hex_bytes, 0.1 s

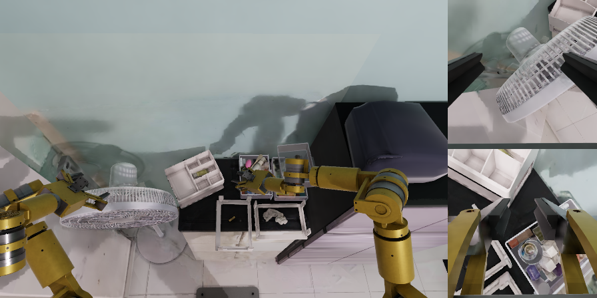R 74 1110 489, -42 79 44, 55 -16 82, 32. L -407 835 339, 0 84 53, 80 32 -50, 91. Camera 1273, 1 87 50, 100 -1 0

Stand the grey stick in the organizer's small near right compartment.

6C887C7F87D474393DA21800800800800800800000
